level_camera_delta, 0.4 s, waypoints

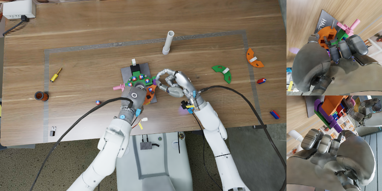R 53 727 181, -97 21 8, -7 5 -100, 0, tips -47 -158 228, -48 -160 227, -27 -142 136, -6 -143 132, 16 -145 128. L -12 801 103, 0 100 2, 0 -2 100, 32, tips -49 148 227, -49 191 228, -21 153 128, -1 156 123, 20 157 118. Camera 888, 0 99 16, 100 0 0

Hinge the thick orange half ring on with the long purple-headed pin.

R499511499498500498500 L489500510500514501487t500500500i500499500r500500500
